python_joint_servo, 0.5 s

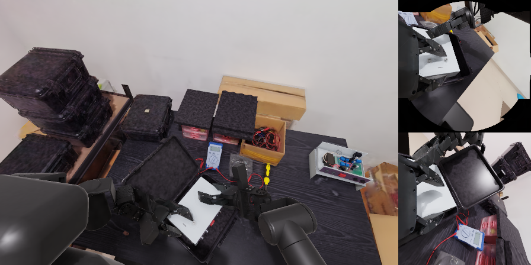R joints 28 -71 -8 -120 -67 34 32, 345 -216 121, 25 76 -60, 68 -58 -44, 82. L joints -36 30 -84 -135 -24 43 -48, 198 -166 125, -3 -72 -70, -75 48 -46, 63. Camera 89 -242 861, 58 13 -81, 21 -98 0
right.servo_j([0.483, -1.235, -0.132, -2.099, -1.161, 0.602, 0.559])
right.gripper.move(0.082)
left.servo_j([-0.634, 0.517, -1.458, -2.353, -0.413, 0.754, -0.835])
left.gripper.move(0.063)

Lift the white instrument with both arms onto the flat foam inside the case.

right.servo_j([0.452, -1.218, -0.124, -2.090, -1.154, 0.627, 0.576])
right.gripper.move(0.078)
left.servo_j([-0.628, 0.527, -1.470, -2.372, -0.430, 0.770, -0.835])
left.gripper.move(0.058)
